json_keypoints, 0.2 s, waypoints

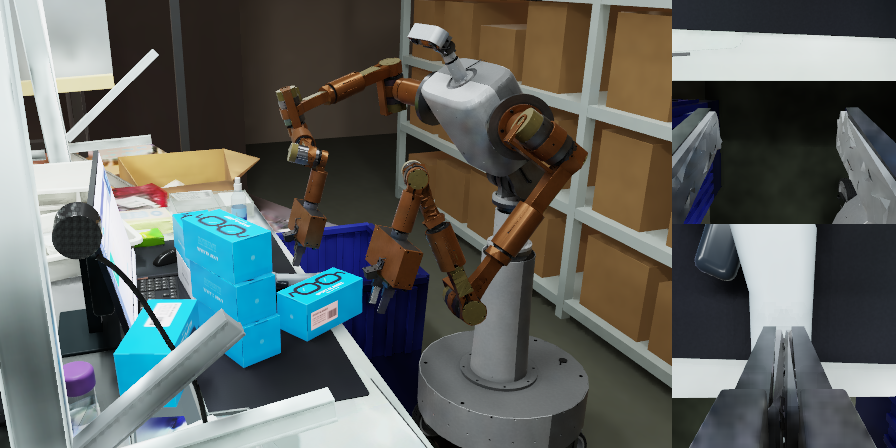R 500 52 558, 26 0 -96, -2 -100 0, 0. L 437 450 611, 29 -1 -96, -1 -100 1, 40. Camera 979 1677 1279, -32 -88 -34, -94 34 0
{"right": {"points": [468.8, 52.2, 673.4, 500.7, 61.7, 557.6, 500.3, 41.7, 557.6]}, "left": {"points": [402.9, 451.0, 725.9, 437.1, 419.7, 611.2, 437.9, 480.1, 610.8]}}

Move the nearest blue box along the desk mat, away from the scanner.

{"right": {"points": [469.7, 52.1, 673.9, 501.1, 62.1, 558.0, 500.7, 41.7, 558.0]}, "left": {"points": [411.6, 451.6, 725.1, 441.2, 417.8, 609.8, 448.7, 478.0, 610.0]}}
